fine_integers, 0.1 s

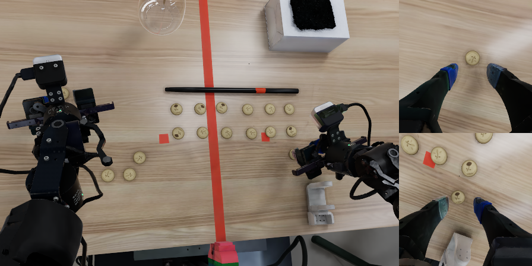R 256 -184 32, 29 11 -95, 36 -93 0, 34. L 365 289 28, 59 12 -80, 20 -98 0, 42. Camera 151 201 701, 20 -24 -95, -6 -97 23
25635,-18386,3175,-29933,-5565,-4834,3350,36461,28906,2815,-29056,-2981,-9656,4177

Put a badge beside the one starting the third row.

25896,-21221,4549,-30329,-4018,-5405,3286,36643,28833,2900,-29057,-2947,-9803,4230
